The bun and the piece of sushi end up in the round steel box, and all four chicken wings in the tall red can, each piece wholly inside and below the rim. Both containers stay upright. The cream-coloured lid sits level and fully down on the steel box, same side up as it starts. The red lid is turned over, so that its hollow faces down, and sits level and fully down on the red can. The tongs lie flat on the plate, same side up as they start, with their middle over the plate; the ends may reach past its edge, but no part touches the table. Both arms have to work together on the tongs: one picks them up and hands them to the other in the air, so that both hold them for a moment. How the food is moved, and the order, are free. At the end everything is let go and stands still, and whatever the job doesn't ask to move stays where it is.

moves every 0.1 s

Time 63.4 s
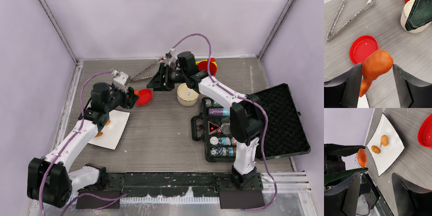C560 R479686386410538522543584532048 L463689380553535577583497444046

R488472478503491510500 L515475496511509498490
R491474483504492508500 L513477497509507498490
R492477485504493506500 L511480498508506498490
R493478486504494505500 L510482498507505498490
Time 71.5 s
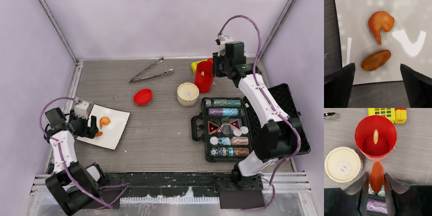C560 R554681406486561578598498519022 L409718353523572566594500467067

R497502513497500500490 L499501502500509501478
R494503526495500499490 L500504501499518501484
R492499536493500499490 L501507500497526501500
R491496541493500499490 L504510498496534501500
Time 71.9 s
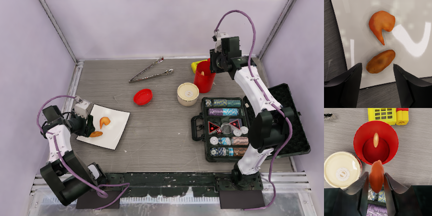C560 R552684415487566574598498519022 L408719355531573561588501453048

R491498538491500499490 L507511495496540501500
R492508532490500498490 L509512493496545501500
R493516528488500498490 L510512490495547500500
R495530520488500498490 L511512488495544500500
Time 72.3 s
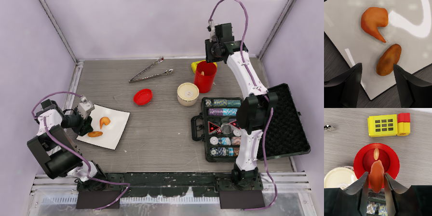C560 R549687428488571570598498519022 L406724357549576542564501423048

R495539515488500498490 L513512486495541499500
R497546509489500498490 L515519483495531498500
R497544509492500499490 L514526482495522499500
R497540511495500499490 L511528481494513499500
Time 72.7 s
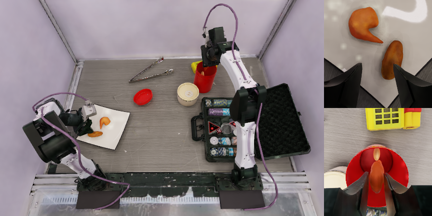C560 R549702431489579560598498520022 L407729357559576527540502408048

R497538512497500500490 L510526482494508499500
R497533511 L509523484494505499500
R498532508 L508520485494503499500
R498524506 L508516486494503499500
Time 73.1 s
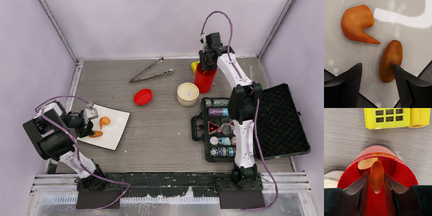C560 R548713432490581557598498520022 L408733356560576526538502407048

R498516506 L508516484494503499500
R498508506 L508516484493503499500
R499505505 L507515483493503500500
R499502504 L507515483493503500500
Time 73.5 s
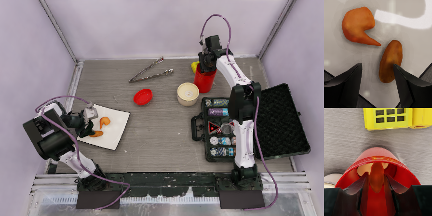C560 R548715433490581558598498520022 L408733357561575526538502407048

R499501503 L507515483493503500500
R499502502 L507515483492503500500
R499502502 L507515483492503500500
R499502501 L507515483492503500500
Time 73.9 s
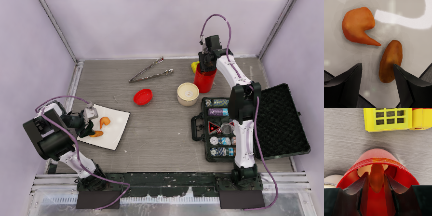C560 R548715434489580559598498520022 L408733357561575526538502407048

R500502501 L506515483492503500500
R500502500 L506515483492503500500
R500502500 L507515483492503500500
L507515483492503500500
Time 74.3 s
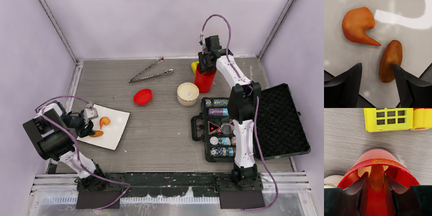C560 R548716434489580558598499520022 L408733357561575526538502407048

L506515483492503500500
L506515483492503500500
L500500500500500500500
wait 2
L501501498
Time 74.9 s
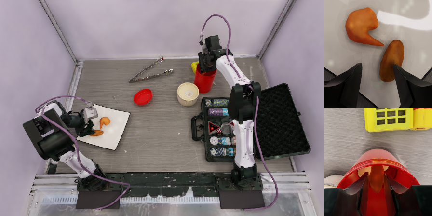C560 R548716434489580558598499520022 L408732358560575528538504408048

L502501497
L502501496
L502501496
L501501496
L501501496
L501501496
L501492495
L502483494
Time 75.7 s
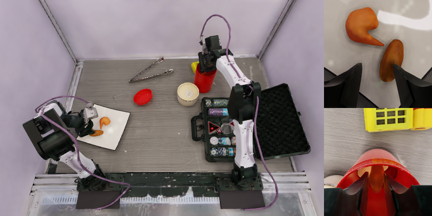C560 R548716434489580558598499520022 L407732358560575527538504407048

L504478487498501497500
L507474482498502494500
L508477480499502493500
L507480481499501493500
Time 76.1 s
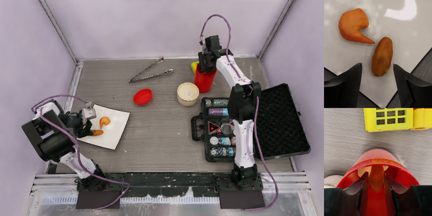C560 R548716434489580558598499520022 L408729354563574523535500406048

L507485488500501495500
L507487493501500496500
L505488498502500497500
L504488499502499498500
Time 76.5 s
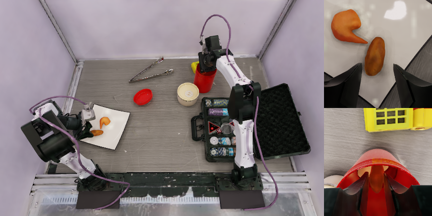C560 R548716434489580558598499520022 L409728351565573521534498406048

L504489500502499498500
L503489500502498498500
L503490500502498498500
L503493501502498498500
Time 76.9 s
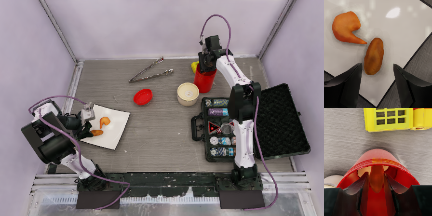C560 R548716434489580558598499520022 L409726351565573522534499406048

L502496501
L501499501
hold
hold
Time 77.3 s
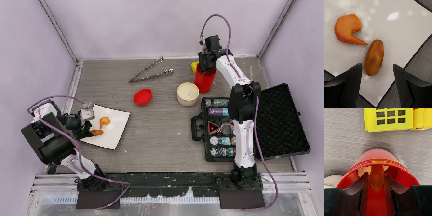C560 R548716434489580558598499520022 L410725351565572524535499406048

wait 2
L499506502496500503500
L499510504493501506500
L499521504493501507500
L497532503494501507500
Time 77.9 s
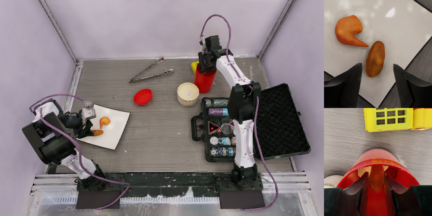C560 R548716434489580558598499520022 L410726353564573522534499406048

L495537500495500505500
L496538495494499504500
L497532495495500503500
L497526496496500503500
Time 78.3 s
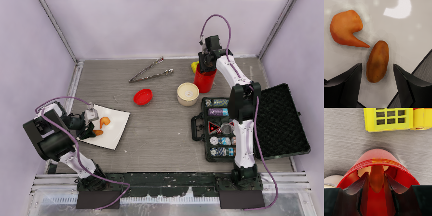C560 R548716434489580558598499520022 L410732353563575522535498406048

L498521496496500503500
L499518494495500503500
L500515493495500502500
L500514492495501502500
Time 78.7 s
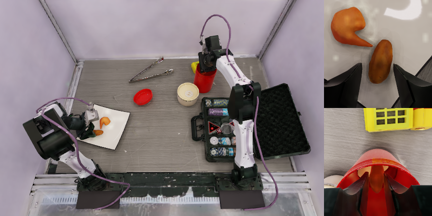C560 R548716434489580558598499520022 L409734354562575523535499406048

L501514492495501502500
L501513492494501502500
L501512493495501501500
L500507496497500501500
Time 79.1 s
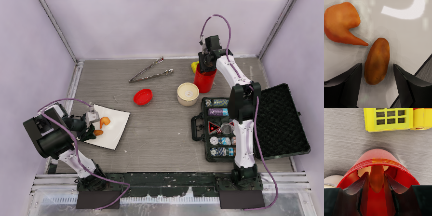C560 R548716434489580558598499520022 L409737352561576520535496406048

L500504498
hold
hold
hold
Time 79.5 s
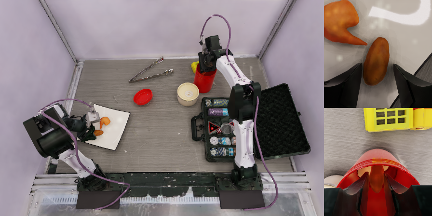C560 R548716434489580558598499520022 L409737352561577519535495407048

R500500500500500500514 L500500500500501500460
R500501500500500500513 L500500500500500500460
R500493500500500500512 L500493500500500500463
R500485500 L500486501500500500465
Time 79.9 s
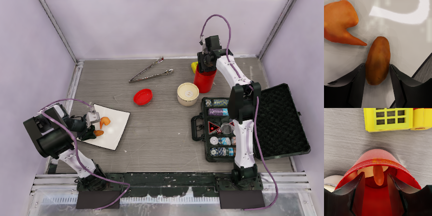C560 R548715434489580558598499520034 L409737352561577519535495407036

R500468497 L501472503501500500465
R501455494501500500500 L502457506501499500465
R503444481502500500500 L506445517505497500490
R506440468502500500500 L511439525507495500490
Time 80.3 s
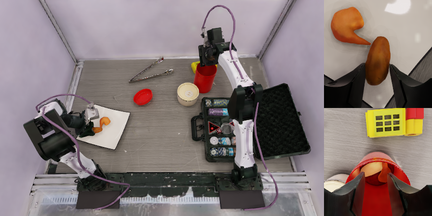C560 R548704434489578561598499520034 L409729354559578520535497406036

R501436457504501503500 L523446533508492497490
R496425454508501505500 L531453540509490494490
R472436459510502512500 L540459545511488489490
R451454467510502517500 L543460552514488487490
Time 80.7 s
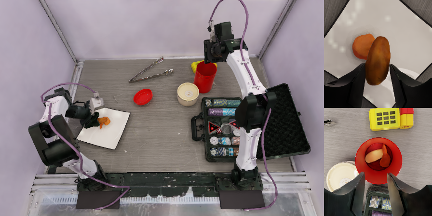C560 R548684424487573567599503517034 L419720363559576526539501408036

R424479470507501524500 L548455553517489484490
R408493472506500529500 L553451552518491481490
R405493469505500534515 L557446544517494478490
R409483466507501537515 L561445537515497476490
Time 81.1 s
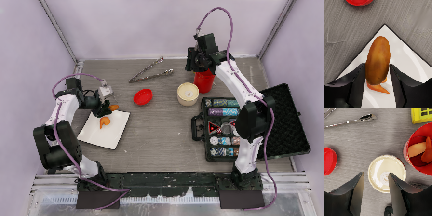C560 R523688413471569567596524517043 L434711375566565538546505411036

R414470461507501540511 L563443527512500475490
R417464456507501542500 L564441520511502474490
R422463448504499543500 L561440512510505474490
R426466441501497543500 L558439506509506475490
